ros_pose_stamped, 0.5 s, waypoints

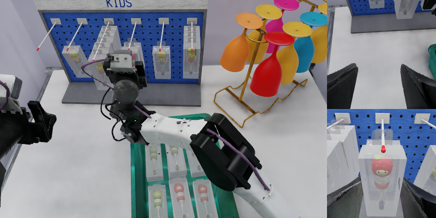R 492 130 242, 97 -5 24, -5 -100 0, 49. L 266 325 276, 96 -11 -25, -11 -99 0, 66. Camera -122 -4 751, 65 5 -76, 2 -100 -4
right_pose: {position: {x: 0.4920, y: 0.1298, z: 0.2421}, orientation: {x: 0.617, y: -0.018, z: 0.787, w: 0.019}}
right_gripper: {position: 0.0487}
left_pose: {position: {x: 0.2665, y: 0.3253, z: 0.2758}, orientation: {x: 0.790, y: -0.044, z: 0.610, w: 0.036}}
left_gripper: {position: 0.0664}

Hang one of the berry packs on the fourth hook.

right_pose: {position: {x: 0.5003, y: 0.1281, z: 0.2398}, orientation: {x: 0.617, y: -0.021, z: 0.786, w: 0.024}}
right_gripper: {position: 0.0346}
left_pose: {position: {x: 0.2664, y: 0.3250, z: 0.2759}, orientation: {x: 0.790, y: -0.044, z: 0.610, w: 0.036}}
left_gripper: {position: 0.0657}
